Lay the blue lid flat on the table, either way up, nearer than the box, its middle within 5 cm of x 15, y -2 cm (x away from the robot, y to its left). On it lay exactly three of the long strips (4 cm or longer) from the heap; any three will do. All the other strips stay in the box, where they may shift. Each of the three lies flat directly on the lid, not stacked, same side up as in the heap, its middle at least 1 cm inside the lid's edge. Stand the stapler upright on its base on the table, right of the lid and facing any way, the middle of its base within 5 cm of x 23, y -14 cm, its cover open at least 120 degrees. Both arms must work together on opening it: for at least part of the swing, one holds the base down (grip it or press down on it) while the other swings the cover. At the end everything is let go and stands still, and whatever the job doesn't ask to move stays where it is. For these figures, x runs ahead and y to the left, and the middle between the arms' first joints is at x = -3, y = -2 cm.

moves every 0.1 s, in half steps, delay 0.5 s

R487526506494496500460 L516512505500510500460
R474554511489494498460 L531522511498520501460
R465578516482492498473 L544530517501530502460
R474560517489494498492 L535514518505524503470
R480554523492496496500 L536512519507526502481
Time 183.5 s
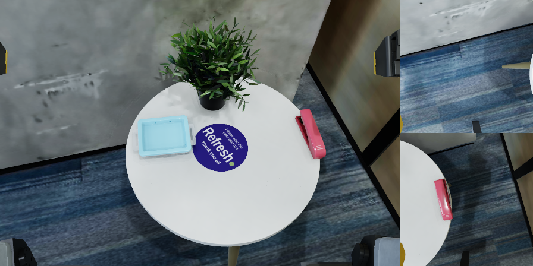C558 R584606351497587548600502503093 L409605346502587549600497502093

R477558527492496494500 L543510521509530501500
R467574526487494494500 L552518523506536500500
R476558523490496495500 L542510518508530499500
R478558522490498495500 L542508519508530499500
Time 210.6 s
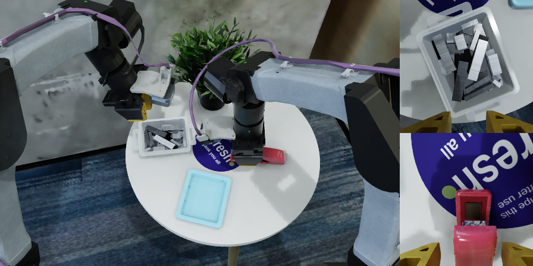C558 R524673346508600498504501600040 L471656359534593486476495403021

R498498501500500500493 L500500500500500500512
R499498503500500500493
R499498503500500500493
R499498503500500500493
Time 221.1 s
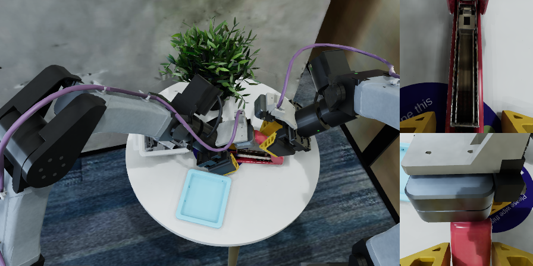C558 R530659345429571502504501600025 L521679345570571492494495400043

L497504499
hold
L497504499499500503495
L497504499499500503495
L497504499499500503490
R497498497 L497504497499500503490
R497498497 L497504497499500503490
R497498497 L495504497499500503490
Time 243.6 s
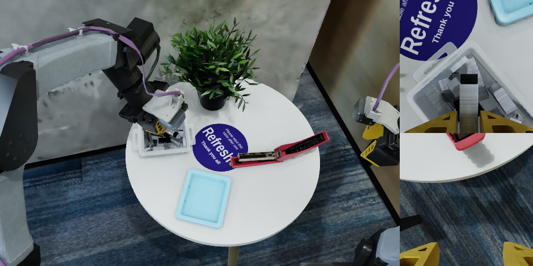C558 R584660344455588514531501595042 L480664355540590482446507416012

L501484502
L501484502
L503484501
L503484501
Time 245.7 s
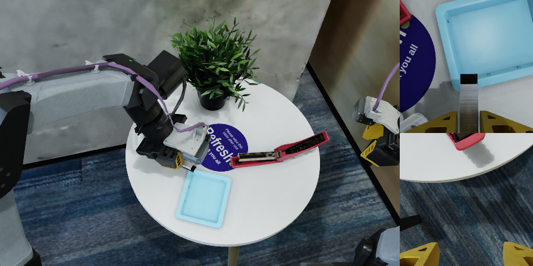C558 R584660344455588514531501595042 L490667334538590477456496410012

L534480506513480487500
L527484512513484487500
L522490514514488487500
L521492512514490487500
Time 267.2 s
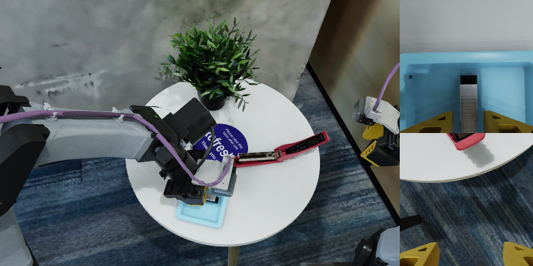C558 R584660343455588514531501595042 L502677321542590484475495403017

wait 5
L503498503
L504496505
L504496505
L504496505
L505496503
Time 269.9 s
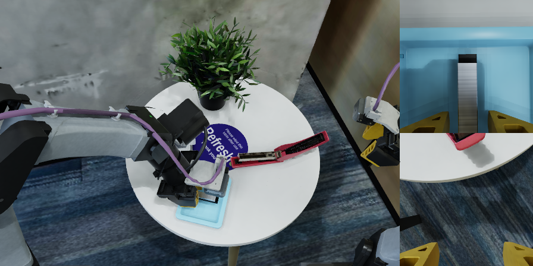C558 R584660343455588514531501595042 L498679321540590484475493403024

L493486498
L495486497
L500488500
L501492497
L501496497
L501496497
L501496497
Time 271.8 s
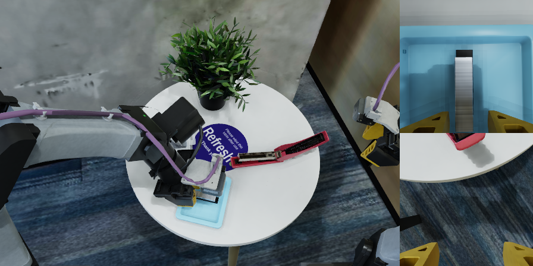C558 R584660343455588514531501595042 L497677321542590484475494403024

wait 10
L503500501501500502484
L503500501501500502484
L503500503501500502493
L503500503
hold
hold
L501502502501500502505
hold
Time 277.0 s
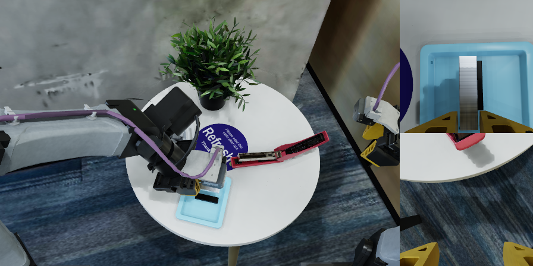C558 R584660343455588514531501595042 L499669323548587489475502403011

L499536503491500510500
L499532503490500508500
L499534503491500510500
L499532503490500508500
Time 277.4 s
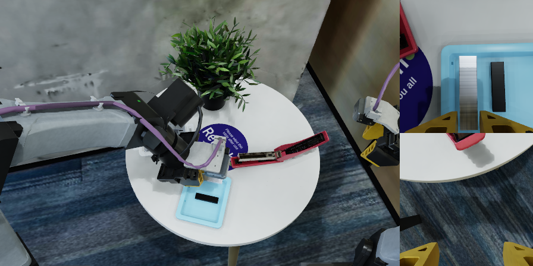C558 R584660343455588514531501595042 L500670328548587491476503403011

L499530503492500507500
L499530503492500507500
L499530503492500507500
L499526503492500507500
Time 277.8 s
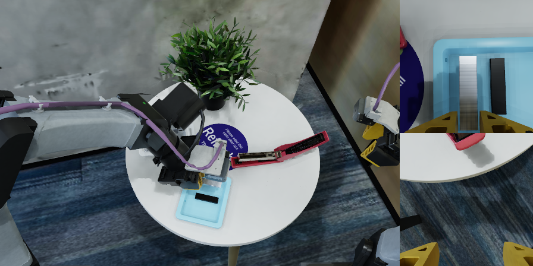C558 R584660343455588514531501595042 L500673327545588488475500403011

L499522504494500506500
L501518504495500504500
L501516504495500504500
L501516504495500504500
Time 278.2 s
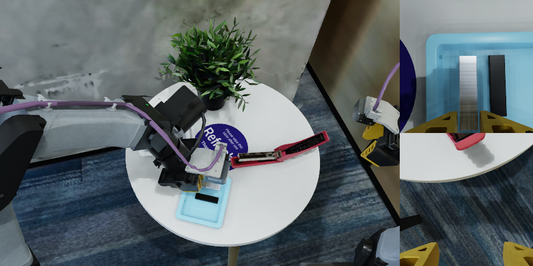C558 R584660343455588514531501595042 L499676327543589487475498403011

L501516504495500504500
L501516504493500504500
L501516504495500504500
L499514504495500504500
L499510503
L499510503
L499510503
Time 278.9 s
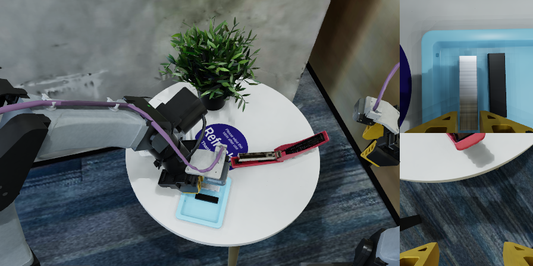C558 R584660343455588514531501595042 L499677327543589486475497403011

L499510504
L499510504
L499510504
L501510504
L501510504
L499508503
L498506501
L498504501
L500504500
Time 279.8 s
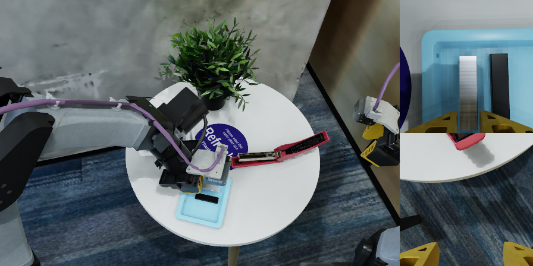C558 R584660343455588514531501595042 L499678327542590486475496403011

L500504500
L500504500
L500504500
L500504500
L498506501
L497504499
L497504499
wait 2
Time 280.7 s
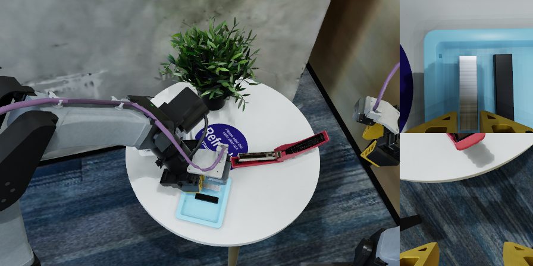C558 R584660343455588514531501595042 L500678328542590486475496403011

L499500498498500501514
L499502498498500501507
hold
hold
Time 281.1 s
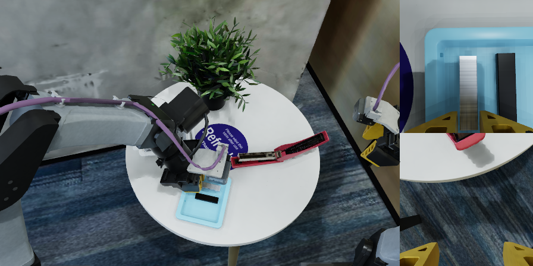C558 R584660343455588514531501595042 L500679328542590485476495403011

hold
hold
hold
L505466503506500492500
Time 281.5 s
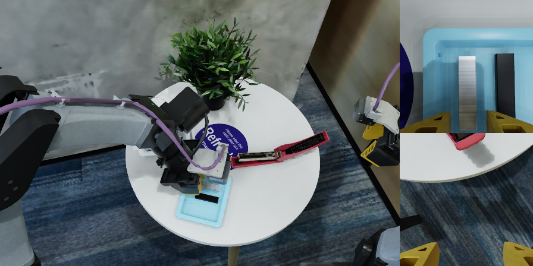C558 R584660343455588514531501595042 L500679328542590485476495403020

L511430509514500485500
L514414510516500480500
L515402512520500477500
L494414532518500485500
L469436551515500495500
L460452556513500502500
L450462557512504504500
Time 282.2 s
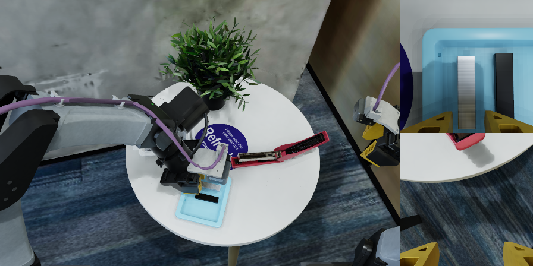C558 R584660343455588514531501595042 L500677328542589486476496403019

L448468553511506509500
L451476548510506509500
L446490552510506511500
L442506553507506515500
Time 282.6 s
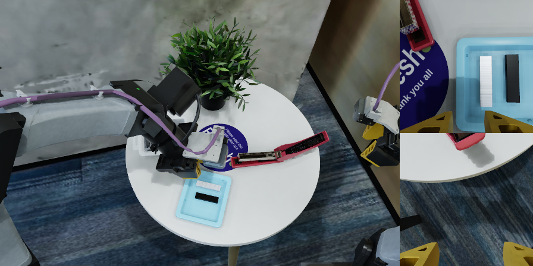C558 R584660343455588514531501595042 L498667334548588492477504403019

L443512549508506516500
L446512548508506516500
L455510541507506515500
L460510537507504515500
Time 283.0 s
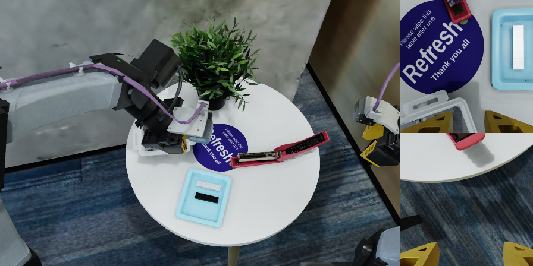C558 R584660343455588514531501595042 L491662345547588497477509403019

L462512532506504513500
L472510518506504511500
L479514513505502509500
L484518510505502509500
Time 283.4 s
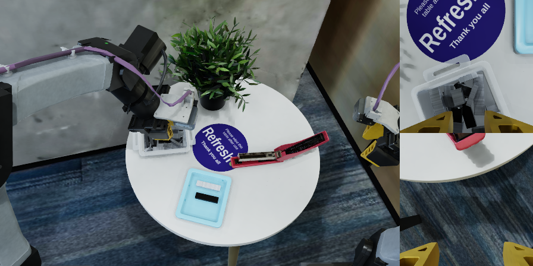C558 R584660343455588514531501595042 L483663354542591499475510404019

L484522510503500509500
L485524511503500509500
L485526511504500507500
L486524513506500506500
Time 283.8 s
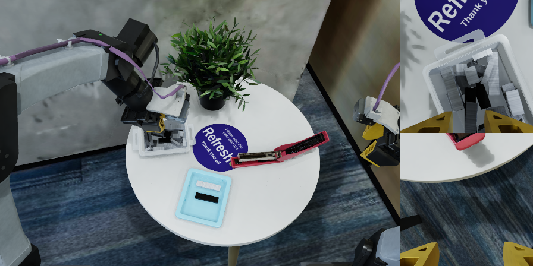C558 R584660343455588514531501595042 L479664358540592500474511404019

L486522513506498506500
L488520508504498507500
L490518508504498507500
L492516507504500505500
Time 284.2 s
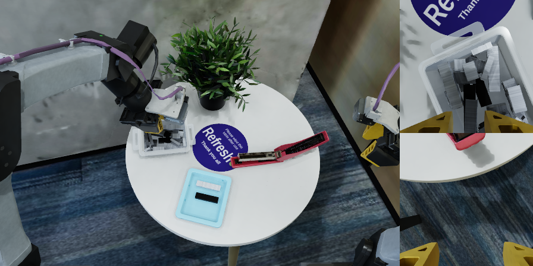C558 R584660343455588514531501595042 L478666358539592499473510404019

L492516507506500504500
L492514507506500504500
L494512506506498504500
L493514504506498504500
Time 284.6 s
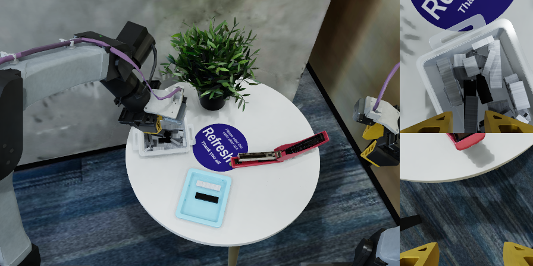C558 R584660343455588514531501595042 L477667359538592498473510404019

L494512506506498504500
L493514504506498504500
L493514504504498505500
L493514504504498505500
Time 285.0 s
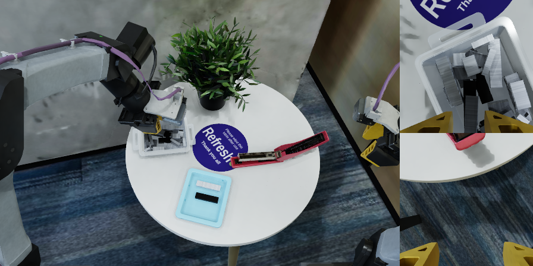C558 R584660343455588514531501595042 L477667359538593498472510404019

L492514503504498505500
L493514504504498505500
L492514503504498505500
L493514504504498505500
L492514503504498505500
L492514503504498505500
L492514503504498505500
L492514503504498505500
L493514504504498505500
L492512503504498505500
L495508504
L496506501
L498506501
L498506501
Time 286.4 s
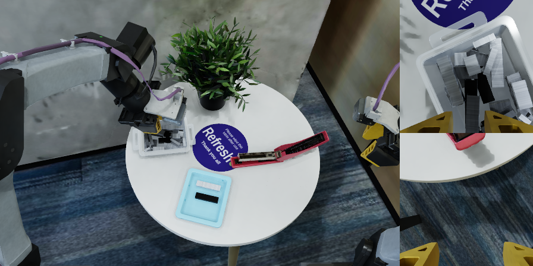C558 R584660343455588514531501595042 L477668359537593499472510404019

L498504501
L498504501
L498504501
L498504501
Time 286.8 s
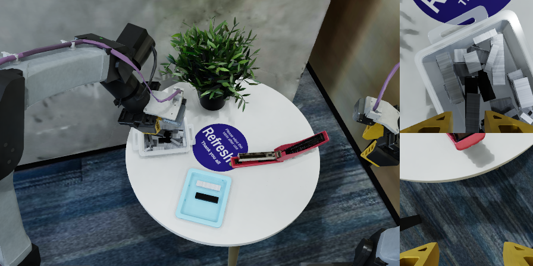C558 R584660343455588514531501595042 L476668360536593500473511404019

L498504501
L498504501
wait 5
L499506498500496500500
L500512500498492501500
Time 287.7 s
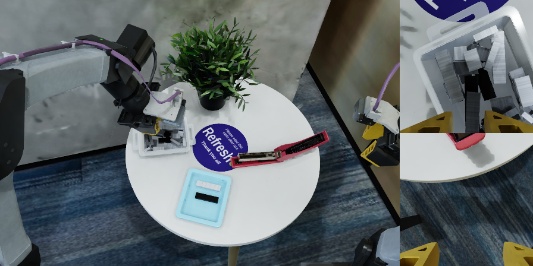C558 R584660343455588514531501595042 L476669360536593501473511404019

L500516500497490499500
L502514506497488499500
L502516506497486499500
L502514506498488501500
L501510504498490501500
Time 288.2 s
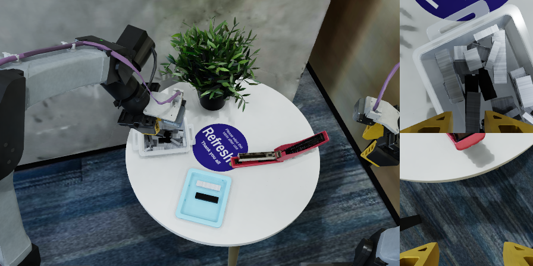C558 R584660343455588514531501595042 L476670360535594501473511404019

L501506502498494501500
L503504501
L502504499
L502504499
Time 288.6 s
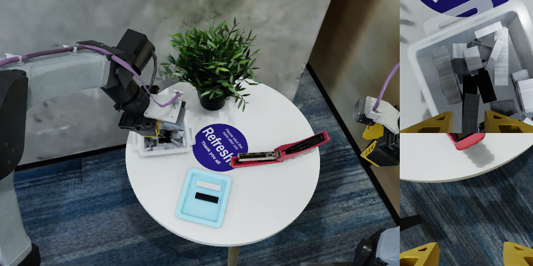C558 R584660343455588514531501595042 L476672360535593502477510403019

L502504499
L502504499
L502504499
L500504500
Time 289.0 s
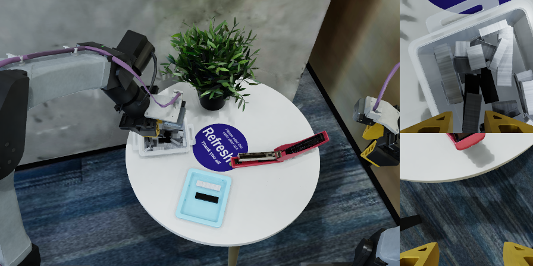C558 R584660343455588514531501595042 L476672360535594503480510403019

hold
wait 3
L501506497
L501512497498496501500
L501514496
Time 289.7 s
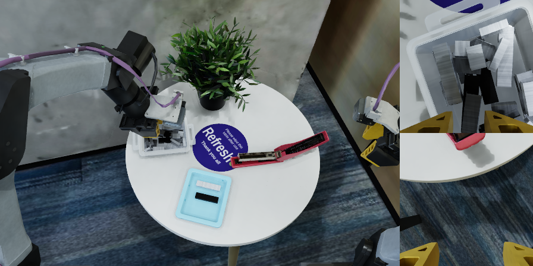C558 R584660343455588514531501595042 L476673360535594502481510402019

L499516496494496502500
L499516496
L499512498
L499506498
L499504498
L499504498
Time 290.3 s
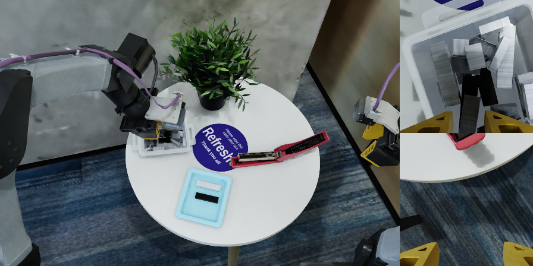C558 R584660343455588514531501595042 L475674360535594502482509402019

hold
hold
hold
hold
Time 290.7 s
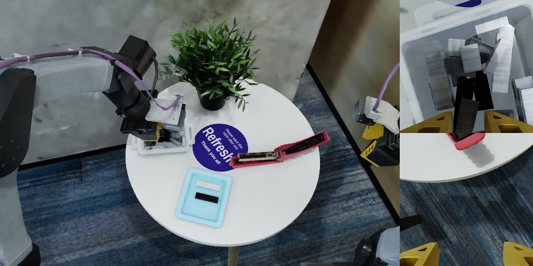C558 R584660343455588514531501595042 L475675360534594501483507402018

hold
hold
hold
L500500500498500501490
L500500500498500501490
L500498500500500500495
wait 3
L504462505509500497505
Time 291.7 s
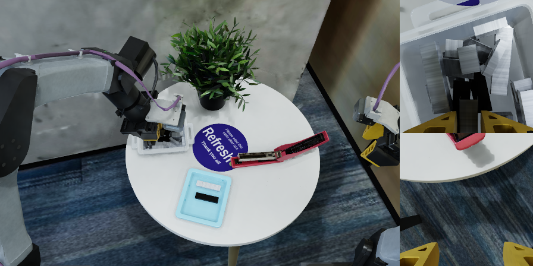C558 R584660343455588514531501595042 L475676360534594501483507402012

L506428511518500492500
L506400513525500487500
L507374515533500485500
L506400511525500487500
L504440505515500493500
L501478502
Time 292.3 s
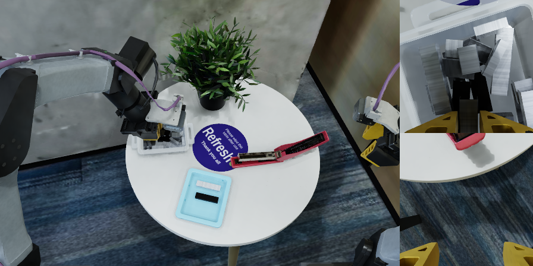C558 R584660343455588514531501595042 L475676360534594501483507402011

L501484502
L500484500
L500484500
L501484502
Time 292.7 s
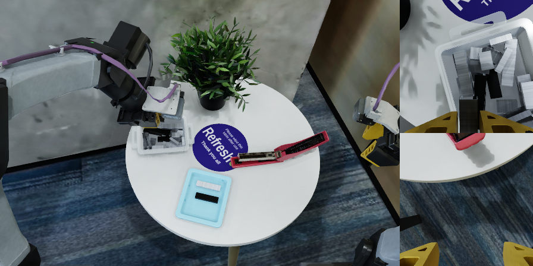C558 R584660343455588514531501595042 L476664362539591511484519403011

L501482502
L503482503
L503482501
L501482504
L501482502
L503482503
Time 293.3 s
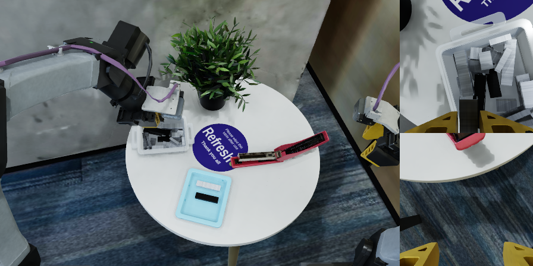C558 R584660343455588514531501595042 L476664361539591511484519403011

L503482501
L501482502
L501482504
L518482477502502499500
L532480451498504501500
L544478430
L547472421497504499500
L542464425499500498500
L540462432501498497500
L540472430499498498500
L539478428499498498500
L540482432499498498500
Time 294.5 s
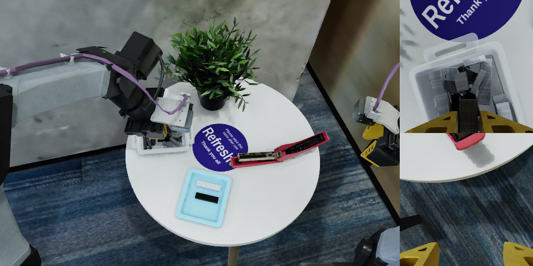C558 R584660343455588514531501595042 L481667353537593506480514403011

L543482435501496496500
L547480438502496493500
L547480440502496493500
L547480444504496492500
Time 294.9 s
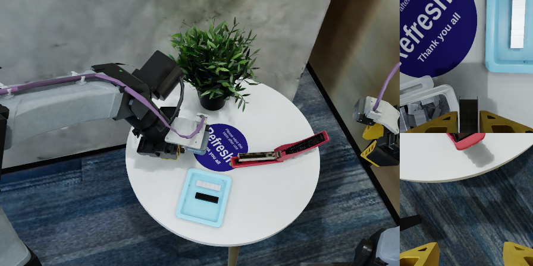C558 R584660343455588514531501595042 L488667340536593501477510403011

L543480454503496491500
L538482464505496490500
L533482474505496490500
L525478487506496492500
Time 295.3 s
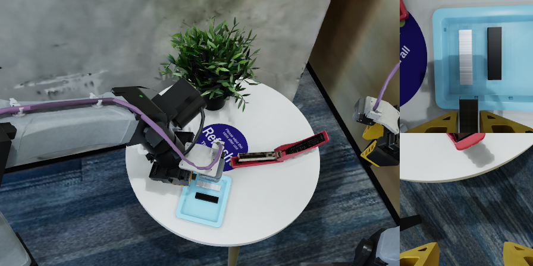C558 R584660343455588514531501595042 L495670327533594496475504403011

L521486495506496492500
L517492501506498492500
L515498499506498492500
L515502499506500494500
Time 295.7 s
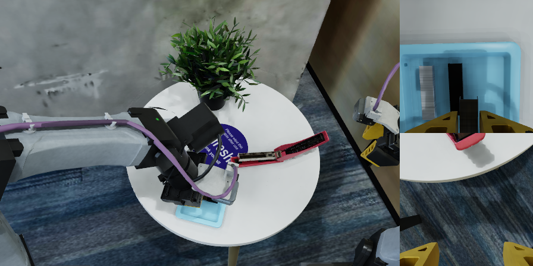C558 R584660343455588514531501595042 L500672317532595493475502403011

L515502499506500494500
L517502501506500494500
L516506499504500494500
L515506499504500494500
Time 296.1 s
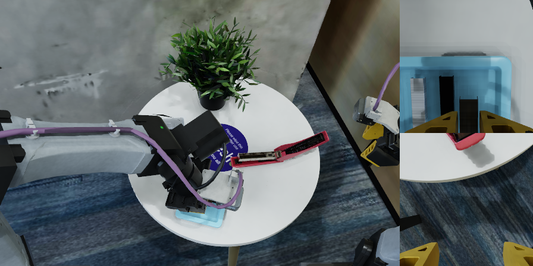C558 R584660343455588514531501595042 L502672315533594494476502403011

L511500502504500494500
L512494504504500494500
L513490506505500496500
L511490507505500496500
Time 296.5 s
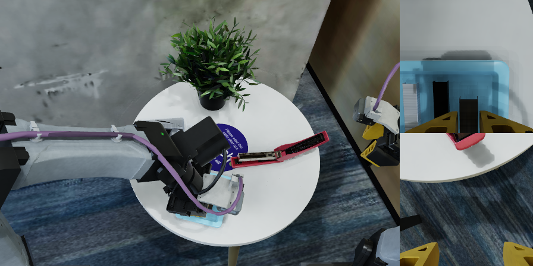C558 R584660343455588514531501595042 L502674314534594494476503403011

L510490505505500496500
L511488507505500496500
L513488506504500494500
L512488504504502494500
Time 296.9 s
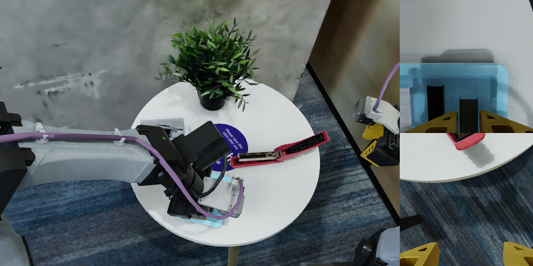C558 R584660343455588514531501595042 L503676313534594494476502403011

L512488504504502494500
L512488504504502494500
L512488504504502494500
L512488504504502494500
L510488505
L508490504
L506490504
L505490503
L505490503
L505490503
L505492503
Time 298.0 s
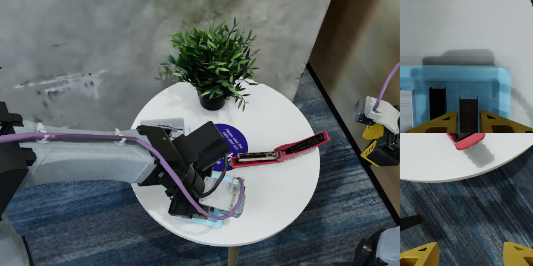C558 R584660343455588514531501595042 L503676314535594495476503403011

L505490503
L505490503
L505490503
L505490503
L505490503
L503498501502502499500
L502504499501502502500
L500506500
L500510500499502504500
L498516501
L496522499498500507500
L496520499498500507500
L498514501
L498510501
L499508503
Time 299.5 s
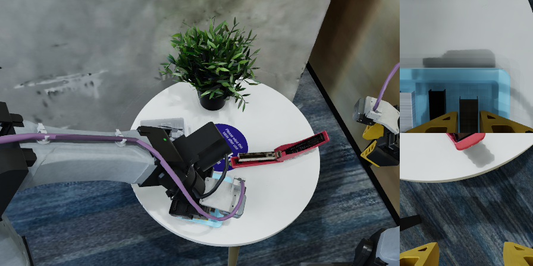C558 R584660343455588514531501595042 L503676313535594495476503403011

L501506502
L501506502
L501506502
L501506502
